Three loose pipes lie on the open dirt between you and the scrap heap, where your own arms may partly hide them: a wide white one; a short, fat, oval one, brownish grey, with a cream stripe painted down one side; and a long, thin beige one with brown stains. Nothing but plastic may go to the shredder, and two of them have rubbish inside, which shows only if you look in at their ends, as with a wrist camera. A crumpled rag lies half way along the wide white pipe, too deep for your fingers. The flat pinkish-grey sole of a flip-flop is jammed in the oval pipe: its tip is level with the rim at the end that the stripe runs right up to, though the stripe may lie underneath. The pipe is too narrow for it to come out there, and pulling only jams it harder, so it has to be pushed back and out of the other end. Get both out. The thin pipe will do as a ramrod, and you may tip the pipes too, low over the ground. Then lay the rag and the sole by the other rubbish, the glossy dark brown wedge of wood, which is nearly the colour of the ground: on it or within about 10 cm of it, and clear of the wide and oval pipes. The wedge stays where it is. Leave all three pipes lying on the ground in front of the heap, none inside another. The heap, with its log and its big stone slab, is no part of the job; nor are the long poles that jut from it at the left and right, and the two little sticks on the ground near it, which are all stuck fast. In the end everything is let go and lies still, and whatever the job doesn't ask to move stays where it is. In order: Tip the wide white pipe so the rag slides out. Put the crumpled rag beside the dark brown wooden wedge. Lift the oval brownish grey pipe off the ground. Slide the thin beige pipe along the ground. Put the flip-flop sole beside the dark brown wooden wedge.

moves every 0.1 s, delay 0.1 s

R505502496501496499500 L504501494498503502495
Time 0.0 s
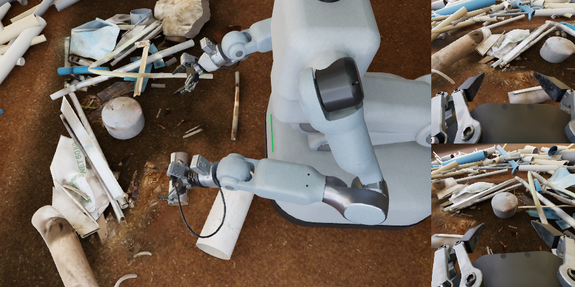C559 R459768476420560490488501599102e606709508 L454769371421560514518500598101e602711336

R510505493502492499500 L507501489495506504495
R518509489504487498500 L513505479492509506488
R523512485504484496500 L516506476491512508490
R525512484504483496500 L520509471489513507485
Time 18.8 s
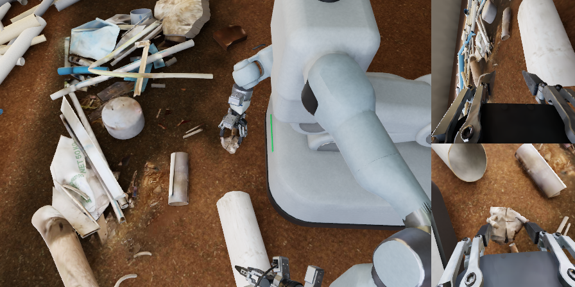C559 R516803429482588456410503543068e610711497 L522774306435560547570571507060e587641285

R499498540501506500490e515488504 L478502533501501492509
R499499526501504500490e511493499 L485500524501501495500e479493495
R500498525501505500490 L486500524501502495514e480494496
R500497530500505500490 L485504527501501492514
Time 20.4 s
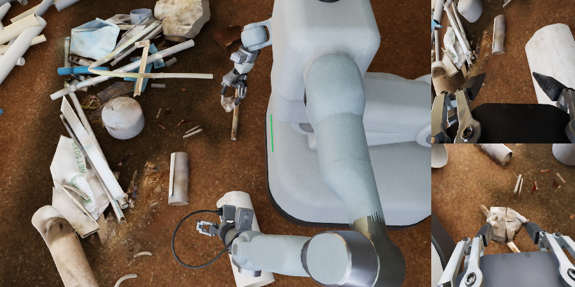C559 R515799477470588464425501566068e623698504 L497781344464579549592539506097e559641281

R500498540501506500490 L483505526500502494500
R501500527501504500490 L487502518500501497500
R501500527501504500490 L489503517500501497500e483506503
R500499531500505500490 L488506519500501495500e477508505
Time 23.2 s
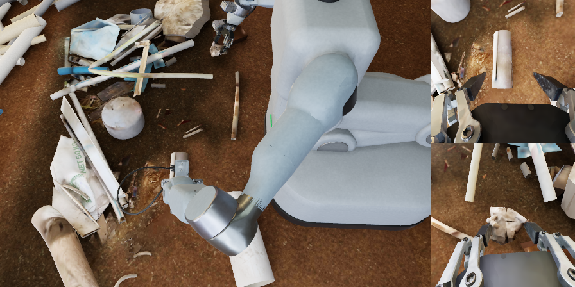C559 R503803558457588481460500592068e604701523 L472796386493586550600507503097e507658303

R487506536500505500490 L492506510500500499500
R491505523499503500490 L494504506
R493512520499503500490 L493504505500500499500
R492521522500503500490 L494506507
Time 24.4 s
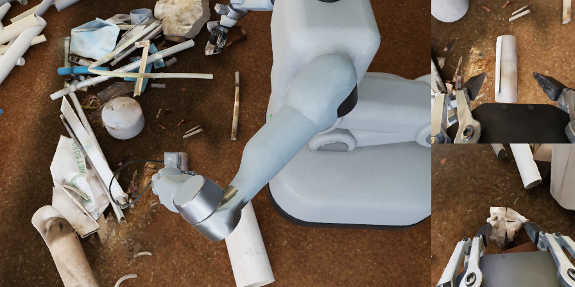C559 R496822578455588484467500594069e578706529 L467801396498587550600500503097e501665311

R501492500500500500516 L495502502
R501482500500500500505 L498501501
R500470501
R500465501
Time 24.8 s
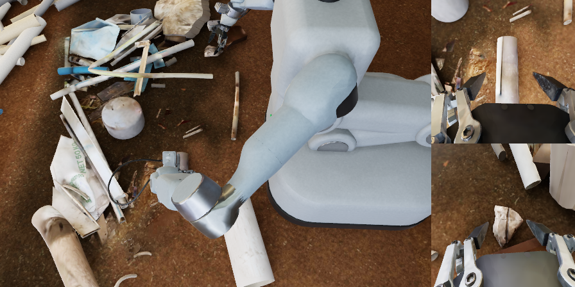C559 R497819577456588484467501595086e581705530 L466802397499587550600500503097e500666312

R500471500
R504478495e522488504
R507482492e522489502
R509486493
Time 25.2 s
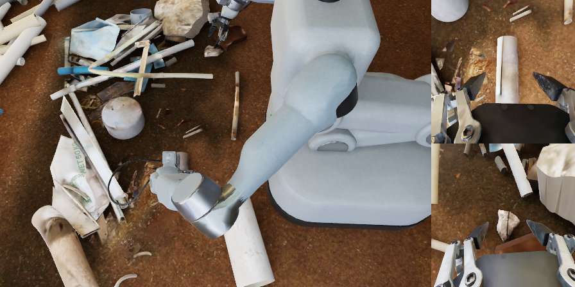C559 R498808576455588484468500595086e590702530 L466802396498587550600500503097e500666312

R505488494
R504491495
R504493495
R504494495
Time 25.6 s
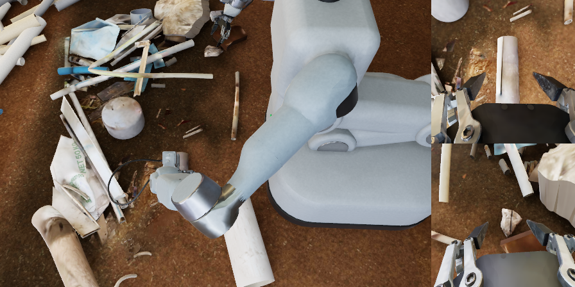C559 R501804574456588485467500594086e596700530 L466802397498587550600500503097e500666312

R503495496
R503495496
R504495496
R503496497
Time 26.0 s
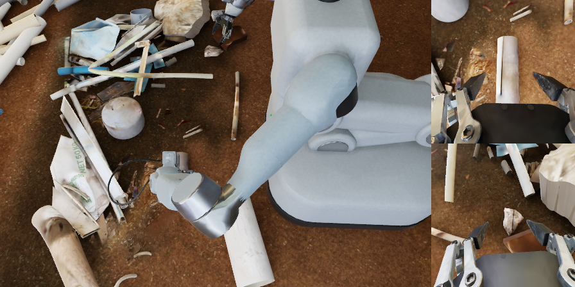C559 R502802572456588485467500594086e598699529 L466802397498587550600500503097e500666312

R501498498
hold
hold
hold
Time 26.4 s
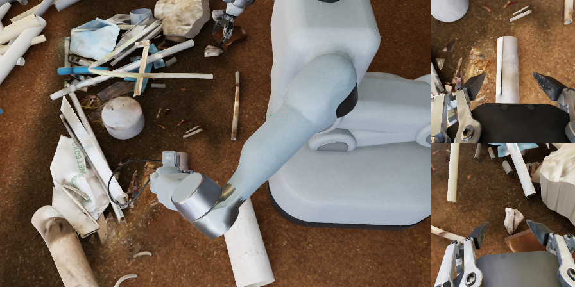C559 R503801571456588484467500594086e600698529 L466802397498587550600500503097e499666313

hold
R503500495501496500500 L500508505
R506501491501492499500 L500517510
R511503484501487498492 L501521513
R513503480502483498492 L500521512500501499500
R515504476502482498489 L500519510
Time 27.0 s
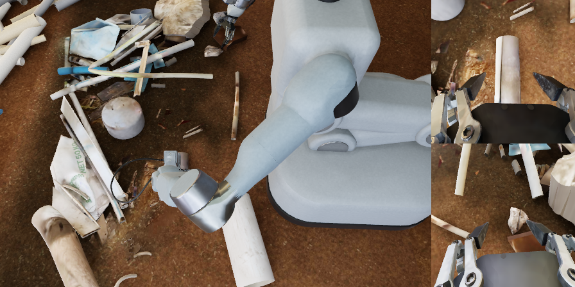C559 R505801567459589480454499589082e601696530 L466809401499587550600500502097e498671317

R515504476502481498493 L499518509
R516504476502481498491 L499517508
R516503477502481498493 L499516508
R516503476502481498490 L499514506e503514508
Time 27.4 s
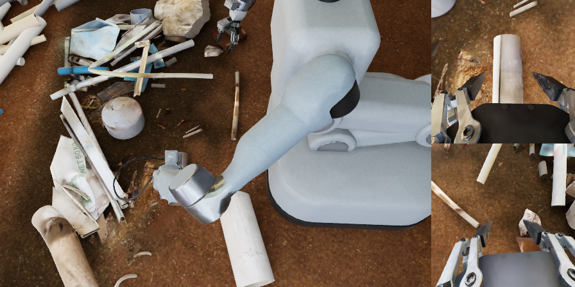C559 R511802557467590473432497574071e603692533 L466816405500587550600499502097e496676323

R515503476502481498493 L499512505e503513506
R515503475501481498491 L499510505
R515503476501481498494 L499509504
R515504477502482498494 L500508503
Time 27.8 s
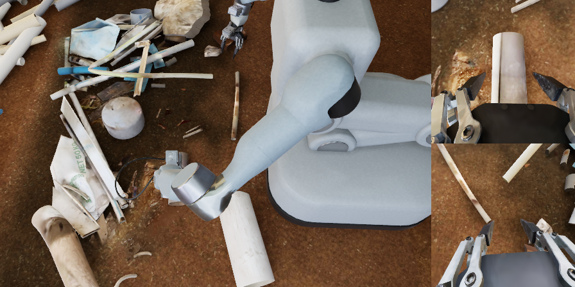C559 R517803548477592467415498553060e603688536 L466820408500587550600499502097e497681326

R514503478502483498500 L500507503
R513502479501484499500e499489509 L500503502500500500460
R511502481501485499500e498489509 L499501501500500500460
R512503483501487499500 L499500500500500500460
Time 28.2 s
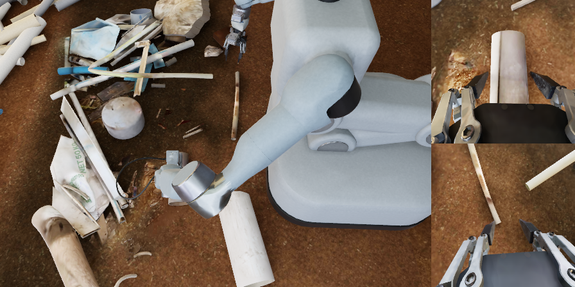C559 R522804540487593465405498531056e603685538 L466823409500587550600499502081e497683328

R510502484501488499500 L500500500500500500460
R506502491501493499500 L500500500500500500460
R504501492501494500500 L500500500500500500460
R505501493501493500500
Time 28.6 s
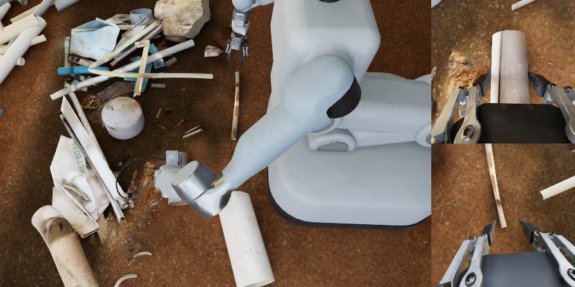C559 R525805534493593465402499518056e603683540 L466823409500587550600499502073e497683328

R505501492500494499500
R504501494500495499500
R503501494501494500500
R502500495501495500500
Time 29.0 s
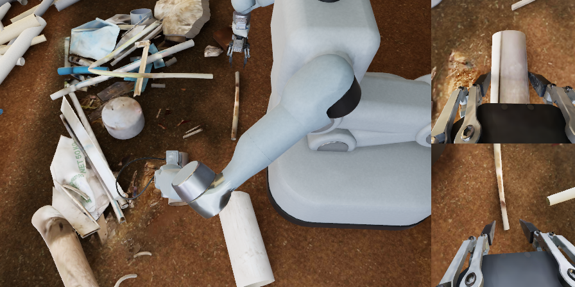C559 R527806532496594465401500510056e602682540 L466823409500587550600499502073e497683328

R502500494500496500500
R504501495500495499500
R503501496500497499500
hold
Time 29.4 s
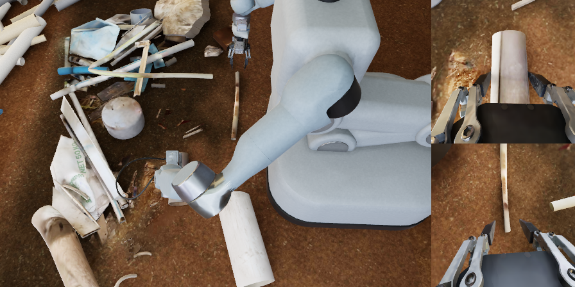C559 R529806530499594465400500504056e602682541 L466823409500587550600499502073e497683328

hold
hold
R499508497
R499516494
R500520492
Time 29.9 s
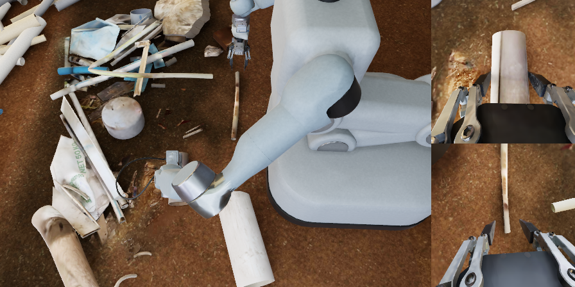C559 R528808529499594466400500504056e601683541 L466823409500587550600499502073e497683328

R499520492500500500500
R499518493
R499517492
R499515494
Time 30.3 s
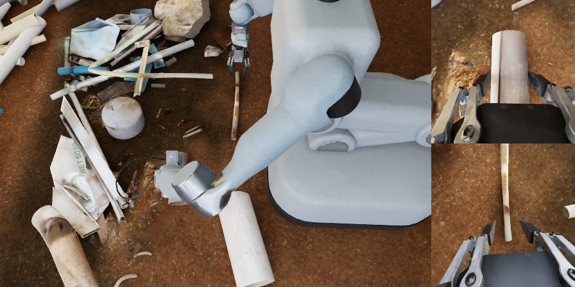C559 R528815526499594466400500503056e599688538 L466823409500587550600499502073e497683328

R499514494
R499513496
R500512496
R500510497
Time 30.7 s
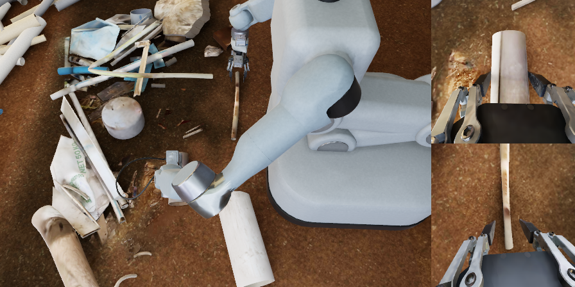C559 R528821524499594466400500503056e598692536 L466823409500587550600499502073e497683328

R500508497
R499508497
R499507497
R500504498500499501460
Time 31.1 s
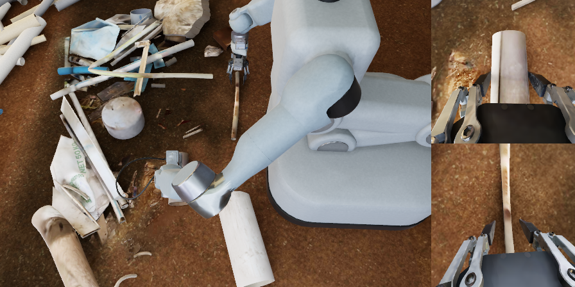C559 R528824523499594466400500504056e597694535 L466823409500587550600499502073e497683328

R500502499500499501460
R501501500500500500460
R501501500500500500475
R501501500500500500483
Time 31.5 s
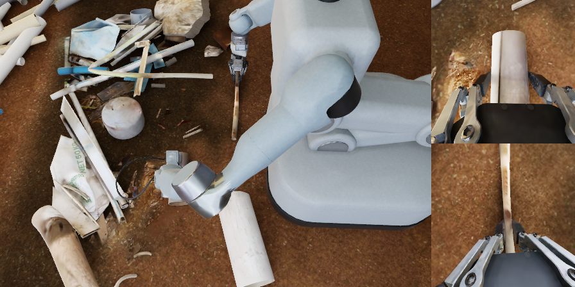C559 R528824522498594466400499503018e597694534 L466823409500587550600499502073e497683328

R501501500500500500483
R501501500500500500483
R504495506500502500490 L503491503
R506490512 L507482506
R507492519500505500490 L516483516501503500490
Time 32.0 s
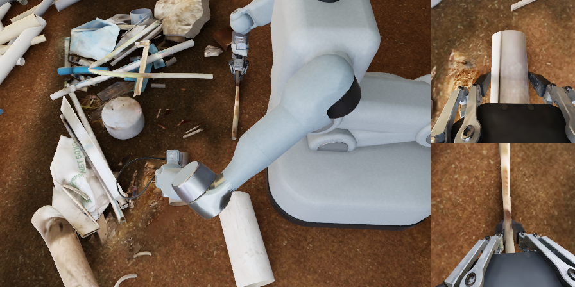C559 R529823523498594466400500504018e598694535 L467821409499587549600499502073e497682328

R505497520500508500490 L524489524501506500490
R508500519501508499490 L530495527500508500490
R507500518501508500490 L529498527500509500490
R503500511500505501490 L517498517501505500490
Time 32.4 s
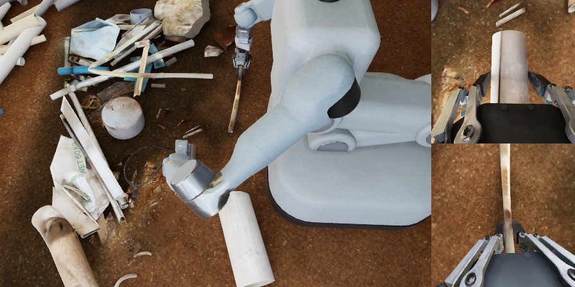C559 R531822531495594466401500514018e600691536 L476818417503587549600500494073e496681328

R504500510500504500490e501495503 L516499515501504500490e501505503
R503500510499505500490e501495503 L521500517500506500490
R505500512500505500490 L527499524500507499490
R505500510500505500490 L526499525500507499490
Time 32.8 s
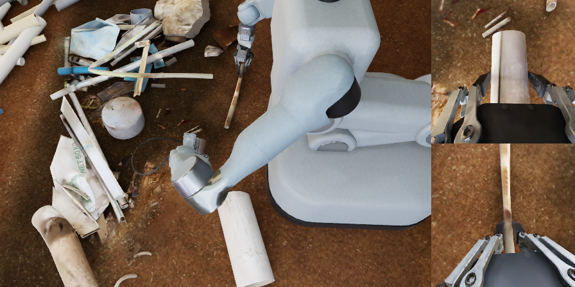C559 R533822535493594466402500520018e601690536 L483818424507587549599500487073e495682331

R503500509500504500490 L523500520500506500490
R502500508500503500490 L523500518501506500490
R500499505 L522500517501506500490
R500499502 L520500516500505500490
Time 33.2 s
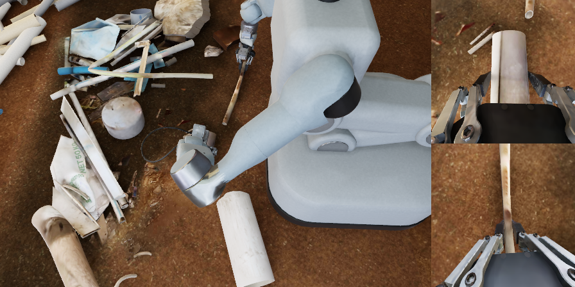C559 R534823538491594467403500525018e601689536 L492818432511587549598500478073e494684336

L518499515500505499490
L517499514500505499490e502507507
R498499500 L514500512500504500490e503507506
R498499500 L513500512500503500490
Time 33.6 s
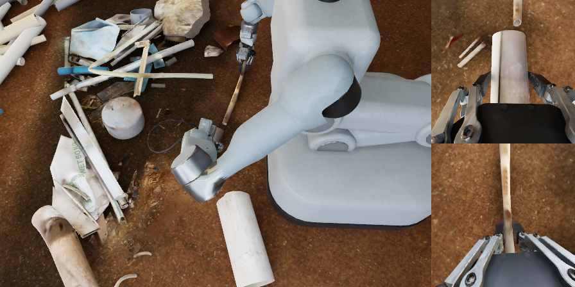C559 R535823538491594467403500525018e601689536 L498818438514587548596500472073e494686339

L508499508
L506502505
L505506503
L504505502500501500490
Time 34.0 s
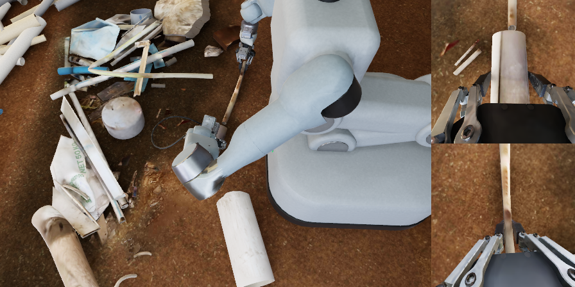C559 R534823538491594467403500525018e601689536 L501819441515587547595500470073e494688341

L501505501
L500506501
L502505501
L502505500
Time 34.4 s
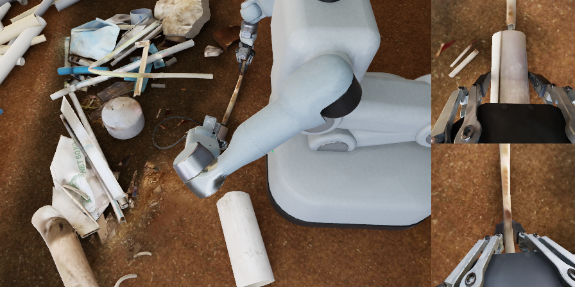C559 R534822538491594467403500525018e601689536 L502821442516587547595500469073e494690343

L501506500
L500505500
hold
hold
